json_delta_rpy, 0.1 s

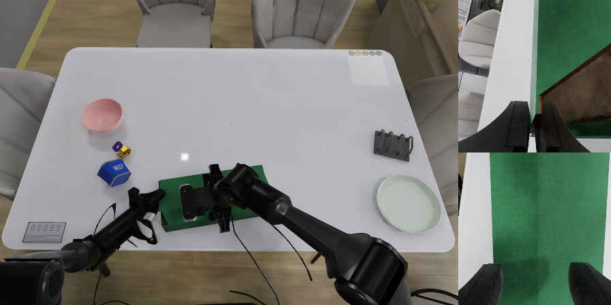R 276 30 149, 19 28 -94, 96 16 24, 47. L 312 167 99, 74 -59 -33, -45 -7 -89, 2. Camera -3 -5 896, 49 -1 -87, -1 -100 1

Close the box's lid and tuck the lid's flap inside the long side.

{"right": {"position": {"x": 0.4, "y": -0.2, "z": -0.1}, "grip": 0.55}, "left": {"grip": 0.00}}
